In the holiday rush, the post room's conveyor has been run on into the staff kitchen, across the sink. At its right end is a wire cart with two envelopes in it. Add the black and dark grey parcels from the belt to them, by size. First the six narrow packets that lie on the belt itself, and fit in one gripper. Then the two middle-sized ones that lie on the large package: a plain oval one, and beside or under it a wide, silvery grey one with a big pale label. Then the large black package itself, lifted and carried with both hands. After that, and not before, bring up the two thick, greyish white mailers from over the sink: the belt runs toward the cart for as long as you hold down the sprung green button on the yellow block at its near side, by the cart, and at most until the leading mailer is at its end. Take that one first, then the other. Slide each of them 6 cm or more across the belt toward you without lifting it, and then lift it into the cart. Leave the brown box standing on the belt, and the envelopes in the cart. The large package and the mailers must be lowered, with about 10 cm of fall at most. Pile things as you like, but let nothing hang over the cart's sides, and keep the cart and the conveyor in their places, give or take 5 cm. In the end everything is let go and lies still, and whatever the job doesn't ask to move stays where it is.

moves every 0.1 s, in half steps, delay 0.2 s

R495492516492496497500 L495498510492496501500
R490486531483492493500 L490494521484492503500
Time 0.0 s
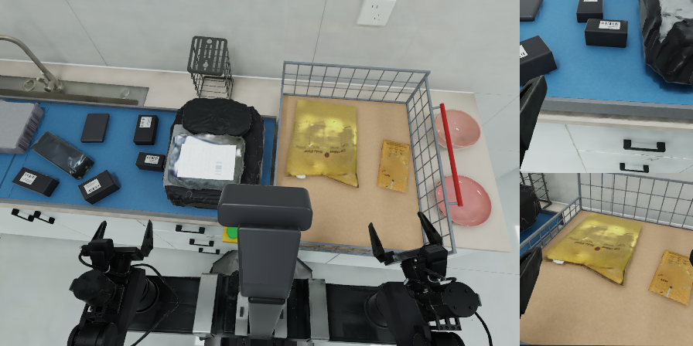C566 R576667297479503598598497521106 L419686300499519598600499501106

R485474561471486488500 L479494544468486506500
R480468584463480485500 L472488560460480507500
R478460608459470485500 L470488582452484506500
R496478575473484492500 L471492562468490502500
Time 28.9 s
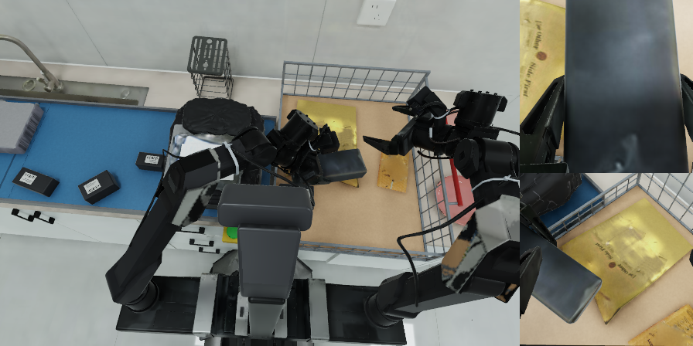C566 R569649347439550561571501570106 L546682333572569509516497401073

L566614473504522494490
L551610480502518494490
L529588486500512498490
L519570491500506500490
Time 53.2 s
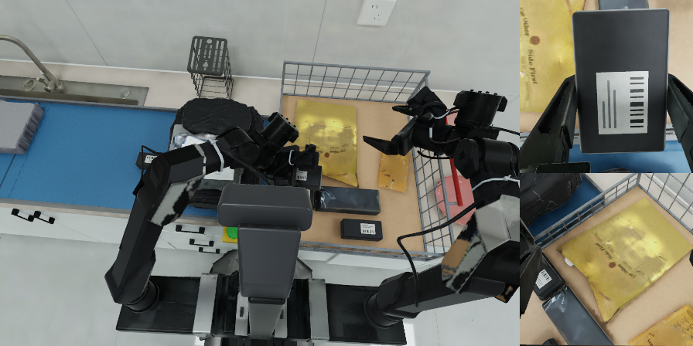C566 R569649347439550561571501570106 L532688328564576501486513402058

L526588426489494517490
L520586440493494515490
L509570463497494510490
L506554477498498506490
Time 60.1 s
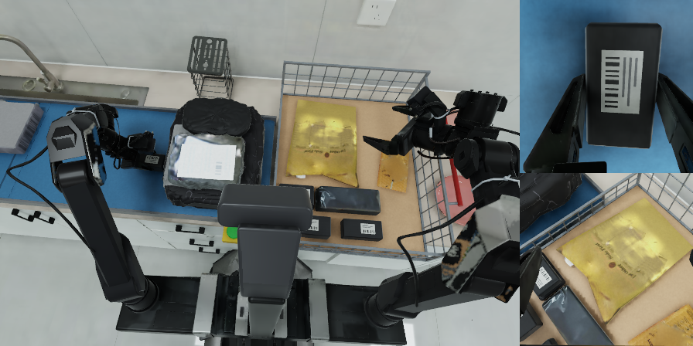C566 R569649347439550561571501570106 L419713355545589506493510401047

hold
L500478502502498500490
L500454504
L499410516510492505490
L496376530521486508490
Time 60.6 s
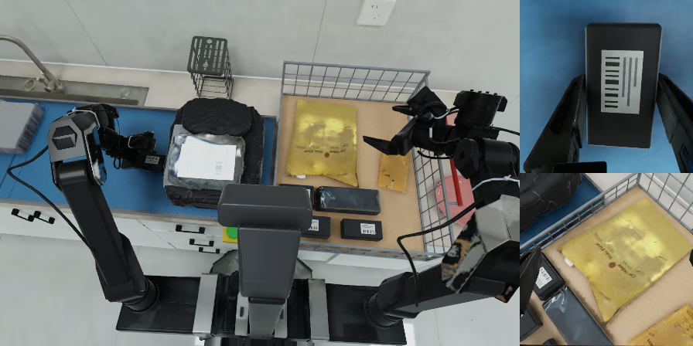C566 R569649347439550561571501570106 L419712354545589504493508401047

L509352539531482510490
L519350543533476512490
L549358536531478506490
L572366529530480502490
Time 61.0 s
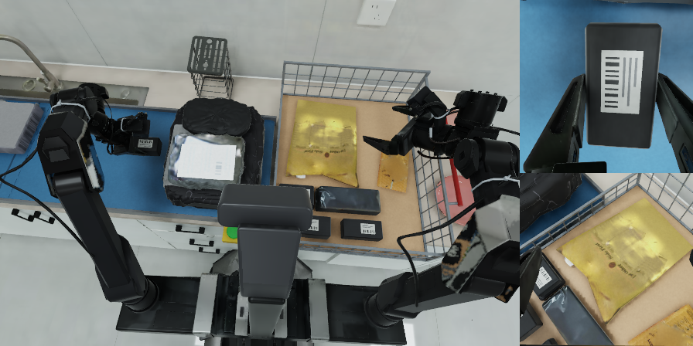C566 R569649347439550561571501570106 L420691360539590518504518402047

L599388513524486496490
L616402501517492491490
L627422488511494487490
L633436480507496485490
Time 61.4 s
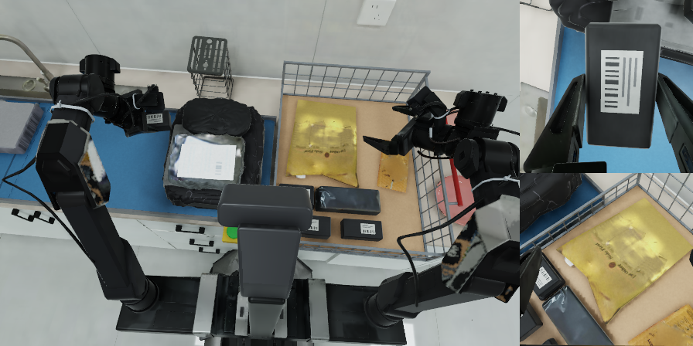C566 R569649347439550561571501570106 L435670365534587536519531407047

L636450468503500484490
L636456464501500482490
L635470456497500482490
L637478451494502480490
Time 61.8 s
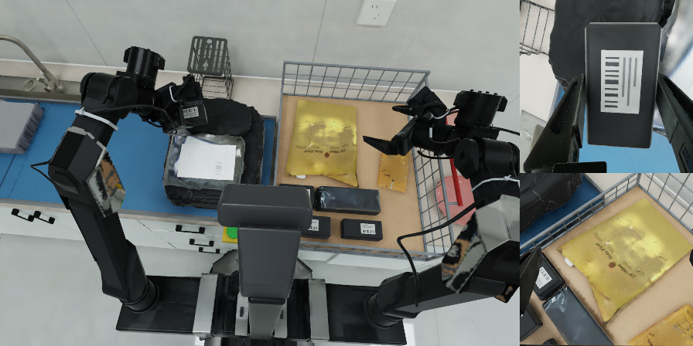C566 R569649347439550561571501570106 L461660361540583538527529408047

L634496446491502483490
L630506444489500485490
L624524442487502489490
L620538443485502493490
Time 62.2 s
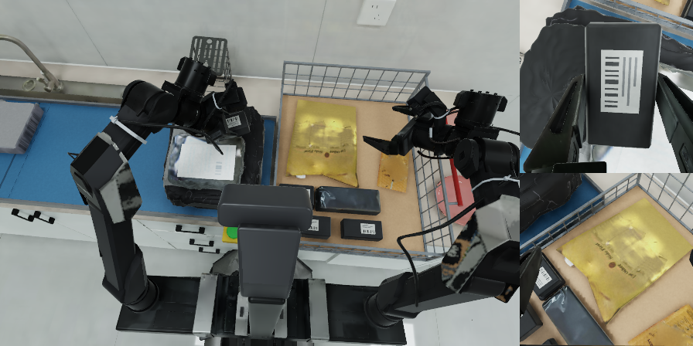C566 R569649347439550561571501570106 L488659351549581533532519407047

L608562446484500499490
L602580448484500503490
L585596453485500507490
L575608456485500509490
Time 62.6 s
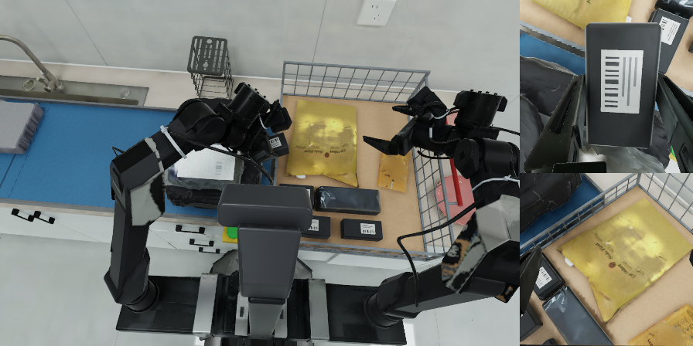C566 R569649347439550561571501570106 L514671339551583524534507406047

L556616466489498511490
L544620471491500511490
L527604480493500509490
L517584489494498506490
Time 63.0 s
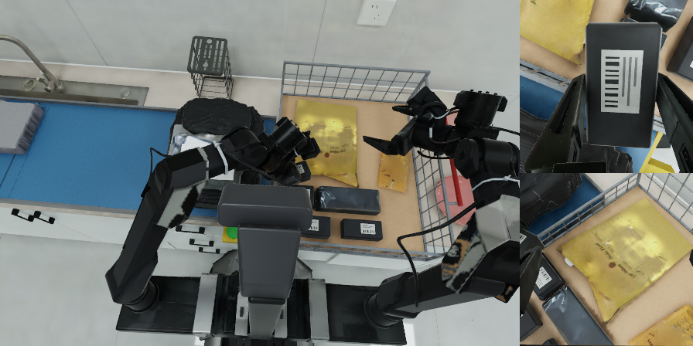C566 R569649347439550561571501570106 L526691333546587518534502406047

L508558495
L504538500
L500516502502498500514
L498502502500500500509
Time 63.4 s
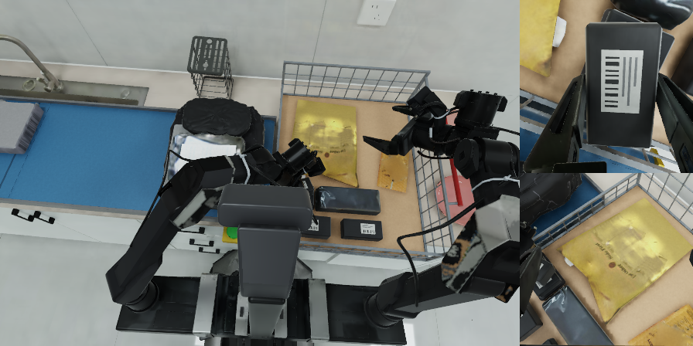C566 R569649347439550561571501570106 L529708330541590515534500406047

L496498502500500500507
L496494504
L496492506
L496492504
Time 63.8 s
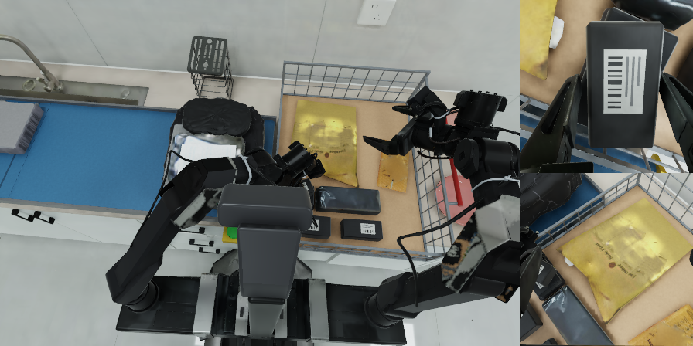C566 R569649347439550561571501570106 L529710330541590515534500406056

L498494504
L498494504
L498496504
L498496502
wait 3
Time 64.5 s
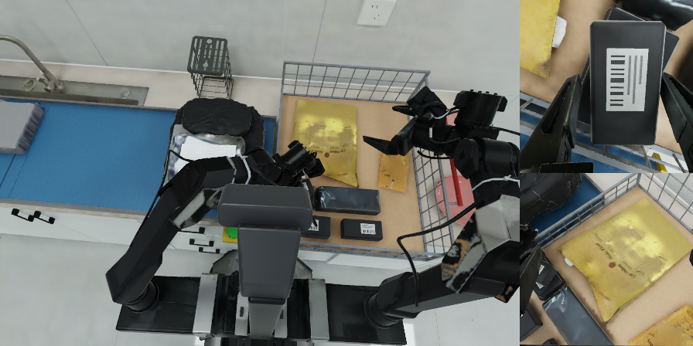C566 R569649347439550561571501570106 L529709330541590516534500406056

hold
R478508498500492498461 L494480498
R456514495498484496461 L486460495
R417526488493472492475 L470424496500502496500
R393536486489464493494 L462394499501506492500
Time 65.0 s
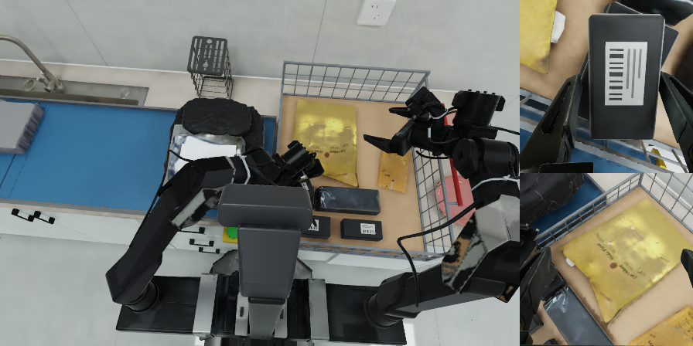C566 R567649347438550560569500572083 L528708329540591515534500406056

R372542482489456493500 L442380506503510488460
R366546480491456491500 L431380511505512486460
R362550476491456491500 L413390517505512486460
R362550474493458490500 L405398515505514484477
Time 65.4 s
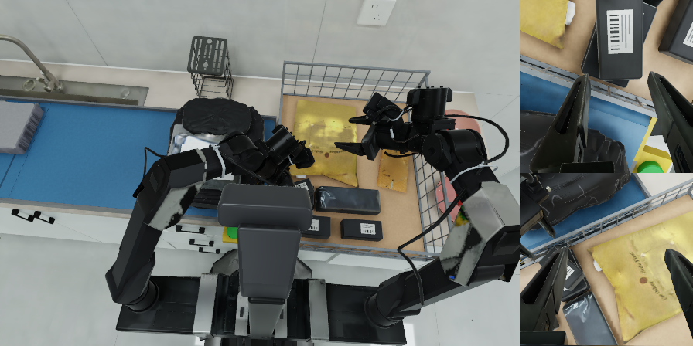C566 R547656344429557541550501586068 L519689329545588512528499404033

R364550474495460490500 L395410518507510485493
R364550474497460490500 L387420517507506487500
R376552477499464490500 L379438513503502490500
R388554478499470492500 L373450514503498492500
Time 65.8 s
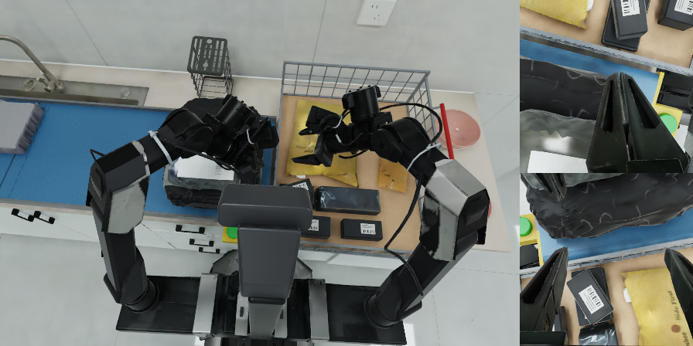C566 R521665340424563519525501597068 L500670332556582511518500402000

R421546484500482494500 L367468514502494494500
R445538490500488496500 L365478514500492496500
R474520496 L363494512498488494500
R490506501 L365502512497486492500
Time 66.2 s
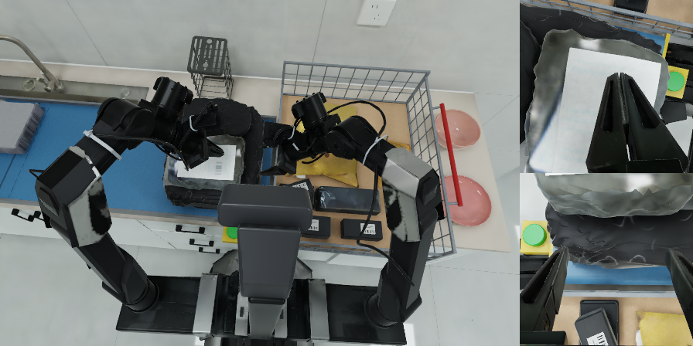C566 R502674336426567505508502600068 L476660334561578511516501401000

L364520510497484490500
L367532512499484488500
L386550511497486488500
L405562511497486488500
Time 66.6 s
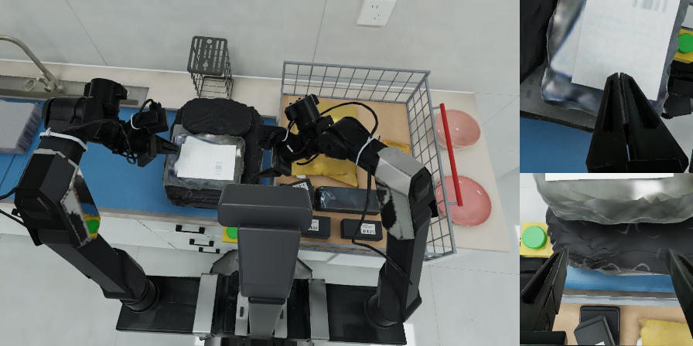C566 R500675336426567504507502600068 L450661336566573516521502402000

L442560508495490490500
L468550506496492494500
L490528503
L496510500
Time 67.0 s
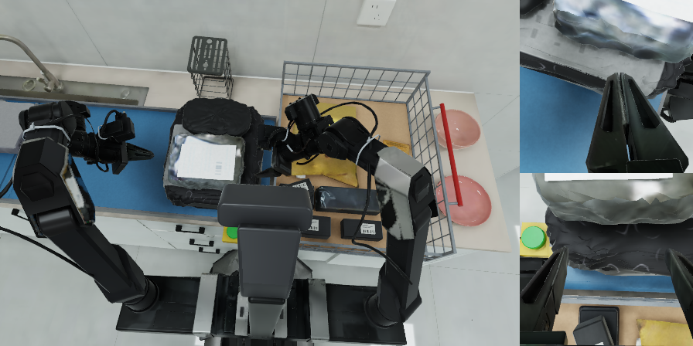C566 R500675336426567504507501600068 L434671338570569520528500404000

hold
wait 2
R490514501 L510514503
R480528502 L521530506
R468540498 L534536503
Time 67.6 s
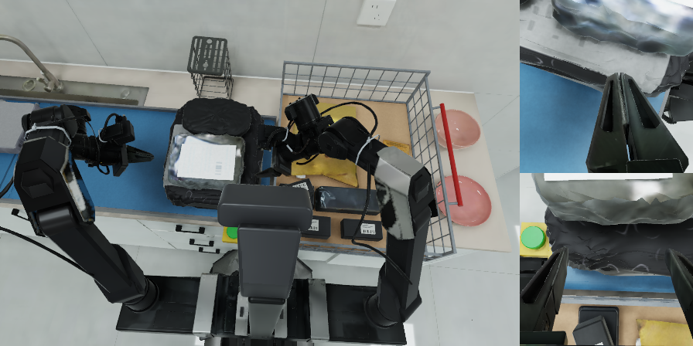C566 R499675336426567505507500600068 L433674339570568521529500404000

R462542499 L542534501
R458526497 L546520495502506498500
R458510497498500502500 L545506491500506498500
R468498496500498504500 L531498492500504496500
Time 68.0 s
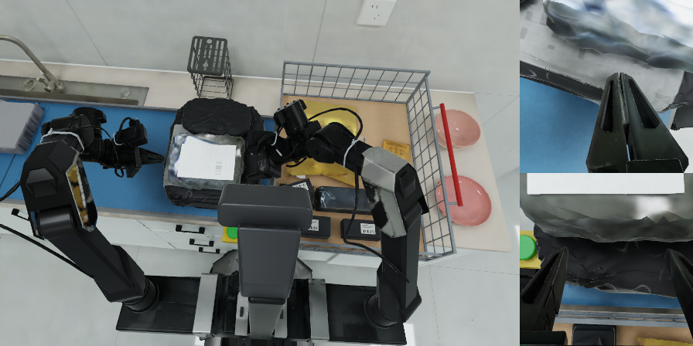C566 R493681337426567505506500600068 L439680340570568521529500404000

R480494498502498504500 L519496493
R480490498502498506500 L519494493500506494500
R476488496503496508500 L521492490499508492500
R476470496503496510500 L521474490497506492500
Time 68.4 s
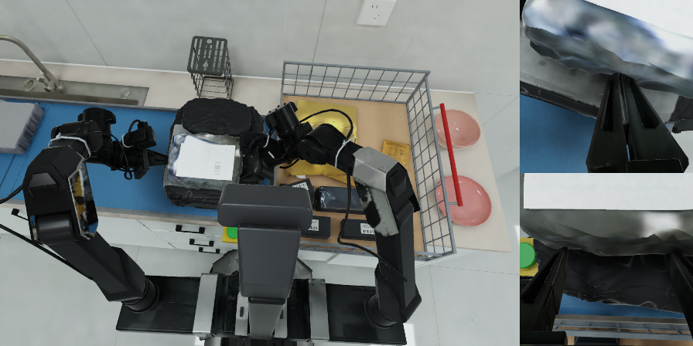C566 R490682336426567504506500600068 L442681340570568521528501404000

R476452498503496510500 L521456490497506492500
R476442498505496510500 L521450490499506492500
R476440498505498512500 L519452493501506492500
R476458498505498512500 L519468493501504492500
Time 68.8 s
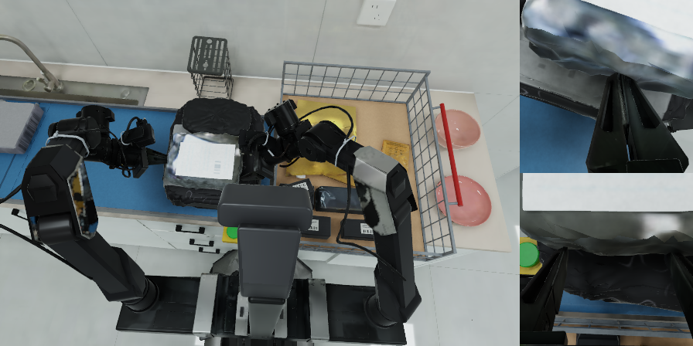C566 R490680336427568504506501600068 L443677339571568520528499404000

R476472498505496512500 L519480493499504492500
R476480496503496510500 L519486491499506492500
R478480496503496510500 L519488491499506492500
R476480496503496510500 L519490491497506492500
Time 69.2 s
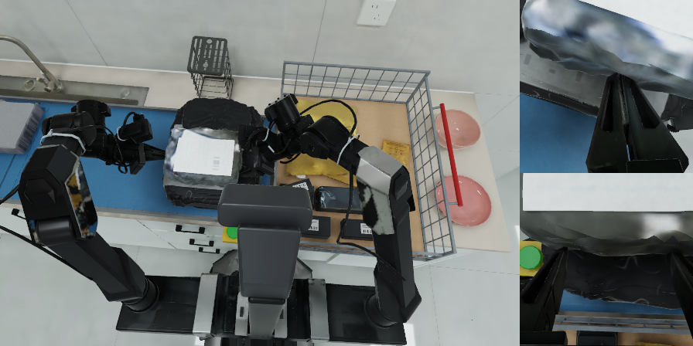C566 R490676337427568504506500600068 L443674340570568521528501404000

R476480496503496510500 L519490491497506492500
R476482496505496510500 L519490491497504492500
R478482496505496510500 L519492491497504492500
R478480496505496512500 L519490491499506492500
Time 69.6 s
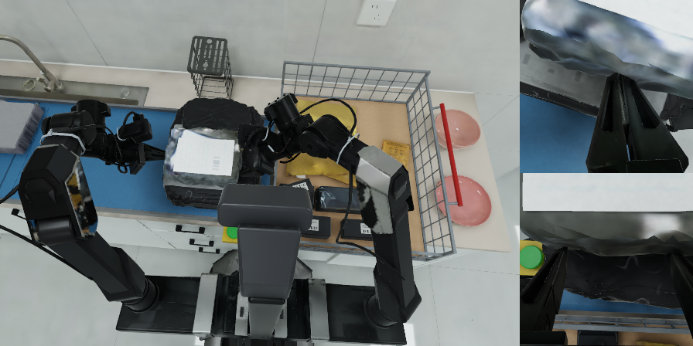C566 R490676337427568504506501600068 L443673339570568521528500404000

R476480496505496512500 L519488491499506492500
R478478496505496512500 L519490491499506492500
R478478496503496510500 L519490491499504492500
R478478496503496510500 L519490491499504492500
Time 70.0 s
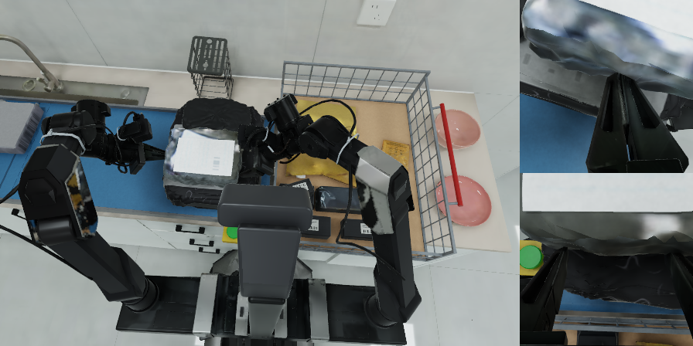C566 R490676337427568504506501600068 L442673340570568521528500404000

R478478496505496512500 L519488491499506492500
R478480496505496512500 L519490491497506492500
R478478496505496512500 L519490491497504492500
R478476496505496512500 L519492491497504492500
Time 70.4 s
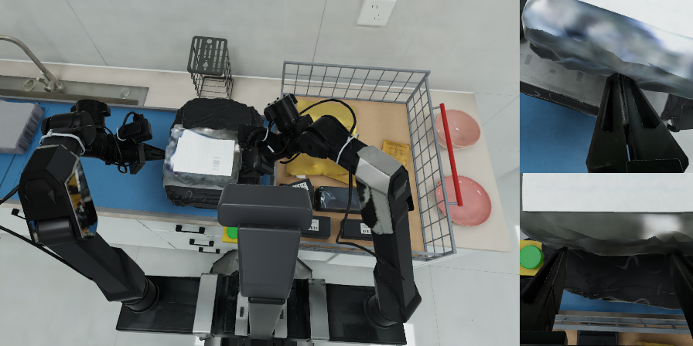C566 R490676337427568504506501600068 L442673340570568521528501404000

R478476496505496512500 L519490491499506492500
R493478490505496510500 L539490487501506492500
R511478485505494510500 L557490482501506490500
R544478477503494510500 L588490469501510490500
R566476473505494512500 L608492464501512492500
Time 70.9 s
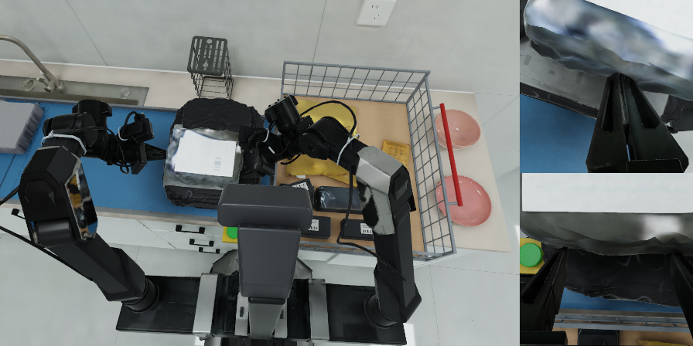C566 R492677336428569504507501600068 L444673340570568522529501404000

R584476466505496508500 L625492458503518492500
R591476463504498506500 L633492458503520492500
R595478463504500502500 L637494459503522492500
R597480463504500500500 L639492459503522492500
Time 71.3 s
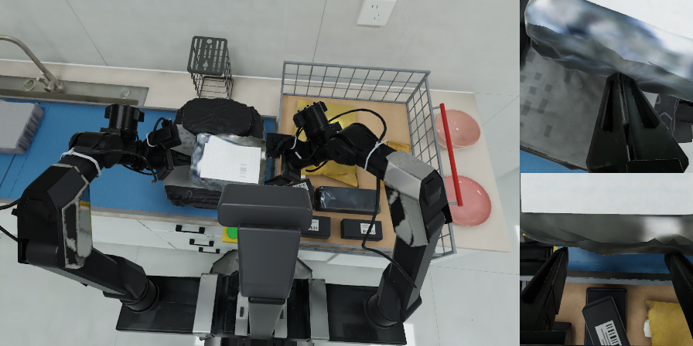C566 R509678332430571504507501600068 L461674335571568521529500404000

R597482463504500498500 L639494457501522492500
R600484464502502498500 L639496459501522492500
R600486464502502498500 L639496461501520492500
R600490466502504498500 L642492463503518490500
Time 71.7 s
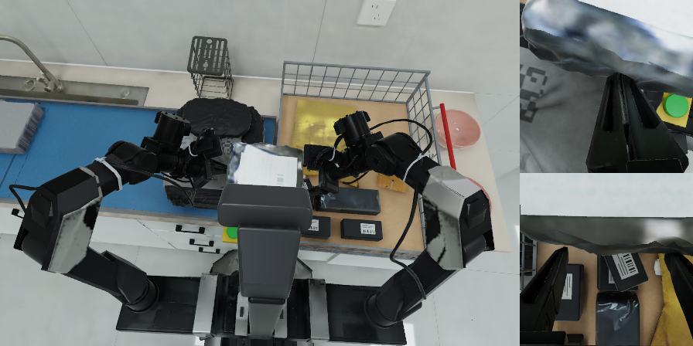C566 R531679324436576505509501600068 L484675329572568516522500402000

R600494464500504500500 L642492463503516490500
R600500464498504502500 L641492461503514490500
R600510464498504506500 L641500461503512490500
R597518463499506508500 L639504461505508488500
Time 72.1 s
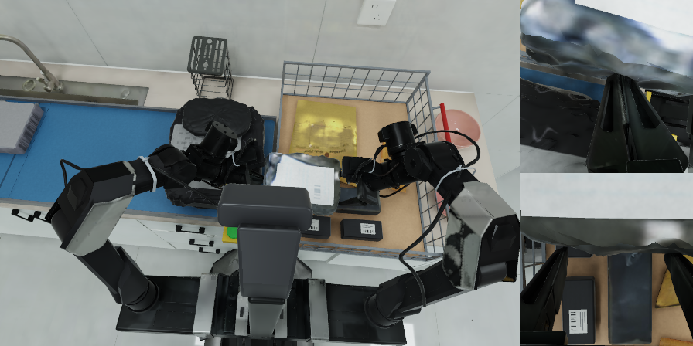C566 R554680318441581506510500599068 L506678323572568511516499401000

R589536461495508508500 L633520460503506488500
R581550462493508511500 L625532460503506488500
R566566465491506511500 L612548463503506488500
R554576466491508511500 L602556466503506488500
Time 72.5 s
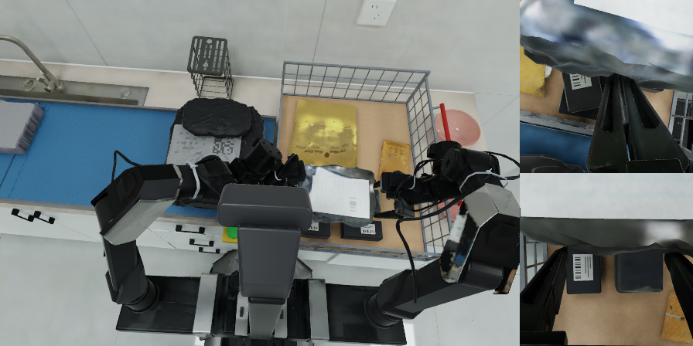C566 R575686312442581509510497599068 L528684317573568510514499401000

R530572472491506511500 L578550472503506488500
R510564475491506513500 L560544477503504488500
R493544485495504512500 L541528481501504488500
R483532487495502512500 L533516483501504488500
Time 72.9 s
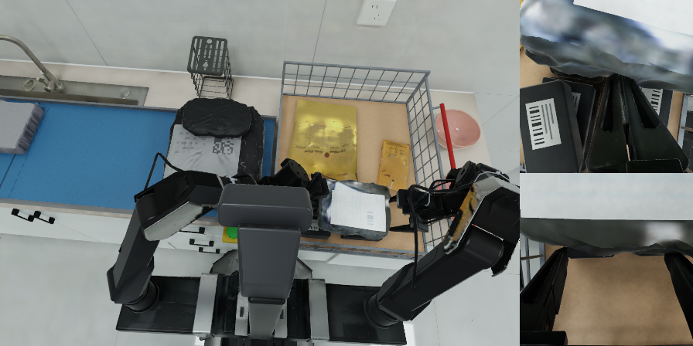C566 R588701308443582508512499599068 L541699314573568510513500401000

R479512490495502512500 L527500486501506490500
R479500490495502510500 L525486486501506490500
R485496493496502506500 L517486491501502492500
R492496495498502504500 L510492497500500496500
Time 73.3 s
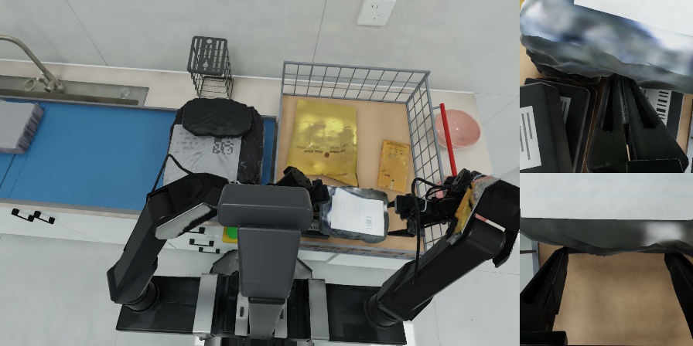C566 R589708307442581508513500599068 L542706314572568510514500401000

R508496493498502502500 L492496501502500498500
R523498492498502500500 L476500506500500500500
R518498495 L482498505
R510500499 L490498505
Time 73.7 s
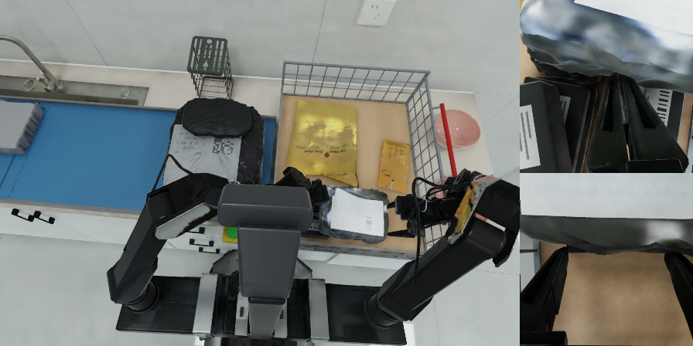C566 R590708306442581507512500599068 L541706313572568510514500401000

hold
hold
hold
hold
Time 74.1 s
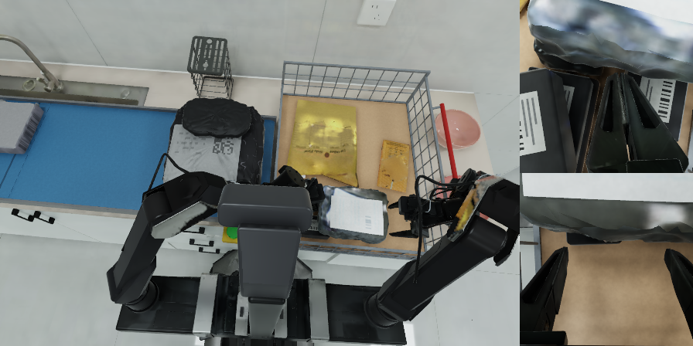C566 R591708306442581507512500599068 L539706314572568510514499401000

hold
hold
hold
hold
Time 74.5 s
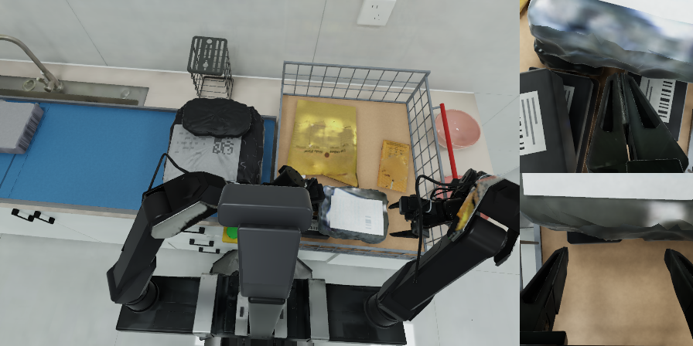C566 R591708306442581507513500599068 L539706314572568510514499401000

R508480499 L488482499
R518460499 L474464498
R509432519504502500500 L446436508500502502500
R493414537506504502500 L425422520500504504500
R448428560508504503508 L405422547497504508540
R411452575508502505508 L396428562495506510540
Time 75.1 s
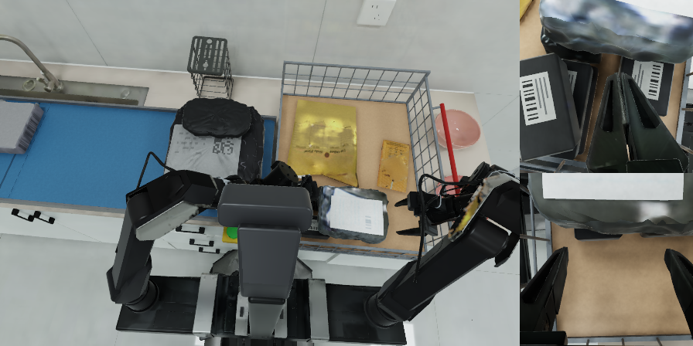C566 R593697308440580507515503599068 L530697314571570507511499401000

R390468579509494507505 L394436580495502510540
R386472579509492509500 L394442582495500508540
R384474581509492511500 L394448584496496504534
R386476581507492512500 L394452584498494502520
